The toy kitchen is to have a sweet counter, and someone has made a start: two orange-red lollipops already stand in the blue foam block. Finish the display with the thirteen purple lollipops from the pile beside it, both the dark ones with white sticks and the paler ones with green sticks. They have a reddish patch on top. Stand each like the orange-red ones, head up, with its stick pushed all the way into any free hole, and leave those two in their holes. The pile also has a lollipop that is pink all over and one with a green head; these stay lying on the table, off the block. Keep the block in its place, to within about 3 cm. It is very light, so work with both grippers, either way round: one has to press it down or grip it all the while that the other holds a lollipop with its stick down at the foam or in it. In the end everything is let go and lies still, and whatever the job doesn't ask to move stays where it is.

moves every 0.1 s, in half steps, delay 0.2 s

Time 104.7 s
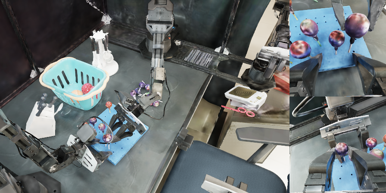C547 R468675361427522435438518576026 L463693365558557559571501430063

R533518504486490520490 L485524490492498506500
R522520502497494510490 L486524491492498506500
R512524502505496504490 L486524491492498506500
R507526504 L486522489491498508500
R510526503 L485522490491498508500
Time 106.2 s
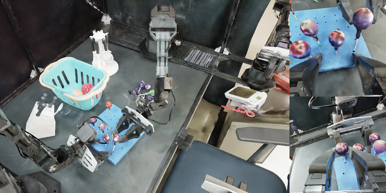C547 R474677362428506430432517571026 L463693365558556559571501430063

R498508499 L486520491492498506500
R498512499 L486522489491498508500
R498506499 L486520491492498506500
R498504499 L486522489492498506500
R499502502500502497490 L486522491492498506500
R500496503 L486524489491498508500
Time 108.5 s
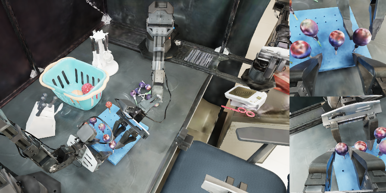C547 R471682359433537436436514575026 L463693365558557559571501430063

R497500497 L486524491492498506500
R496500499 L486524491492498506500
L485522490491498508500
R496500499 L486520491491498508500
R496494499498502496514 L486520491491498508500
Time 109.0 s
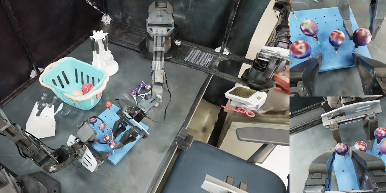C547 R471682359433537436436514575026 L463693365558556559571501430063

R496488499500502497509 L485520490492498506500
R513470513500498497506 L485524490492498506500
R527448527497494500500 L486524491492498506500
R540436571508472506500 L486524491492498506500
R554438604518450510500 L486522489492498506500
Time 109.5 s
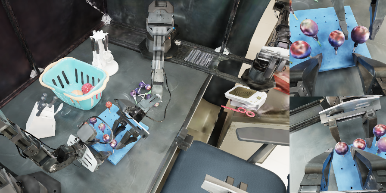C547 R472681362434540436436514576035 L463693365558557559571501430063

R551456633537430515500 L488520490492498506500
R543470646550422521500 L483522489491498508500
R527486649553414523500 L486520489491498508500
R527496644552410519500 L486520491492498506500
R528506639554406516500 L486524489492498506500
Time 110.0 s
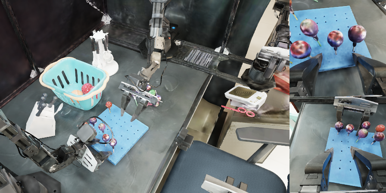C547 R484673388466555423406488533035 L463693365557557559571501430063

R529510635555406514500 L485526490492498506500
R529514638559408513500 L486526491492498506500
R528512642564410511500 L486524491491498508500
R526514645565422506500 L486520491491498508500
R520508643560432505500 L485520490491498508500
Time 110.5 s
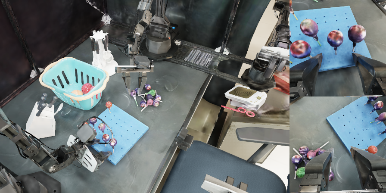C547 R491675419508584446414479454035 L463693365558556559571501430063

R514504625549450504500 L486520491492498506500
R510502607540464502500 L486520491492498506500
R505504563523482501500 L486524491492498506500
R503506531511494499500 L486524491492498506500
R502506510 L486524491492498506500
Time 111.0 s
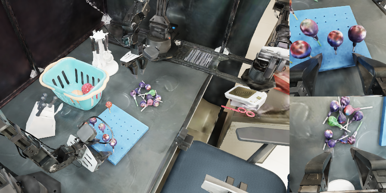C547 R494676444518597484438498422035 L463693365558557559571501430063

R501506506 L485524490491498508500
R502506504 L486522491491498508500
R502506504 L486522491491498508500
R503504503 L486520491492498506500
L486520491492498506500
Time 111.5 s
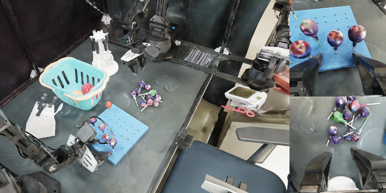C547 R494676445518597485438499421035 L463693365558557559571501430063

L486520491492498506500
R500504500 L486520491492498506500
L486520491492498506500
L488520490492498506500
L486518491492498506500
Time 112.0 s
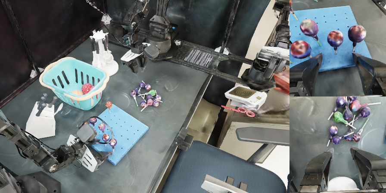C547 R494676445519597485438500422035 L463693365558557559571501430063

L486520491492498506500
L486522491492498506500
L486524491492498506500
L486524491492498506500
L486524491492498506500
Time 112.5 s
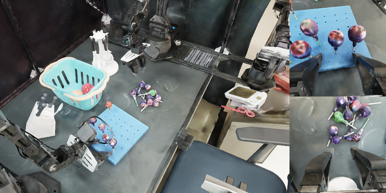C547 R494677445519597486438500422035 L463693365558557559571501430063

L486522491492498506500
L486520491491498508500
R518506494513504503507 L486520491491498508500
R533512488525512508507 L485520490492498506500
R544516482534518515500 L485522490492498506500
